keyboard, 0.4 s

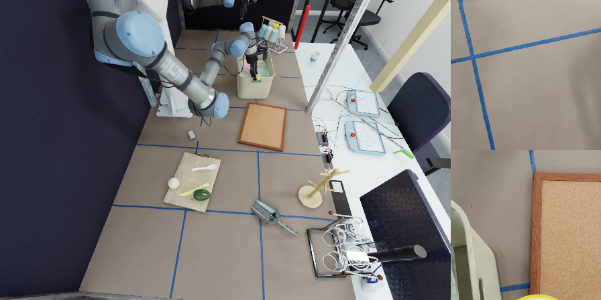R 200 792 1121, 28 96 -4, -20 2 -98, 59. L 143 720 1778, 0 100 0, -27 0 -96, 87. Camera 1037, 0 83 56, 100 0 0

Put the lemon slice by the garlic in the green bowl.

R> d27 r2 w72 k1 q3 l2 x14
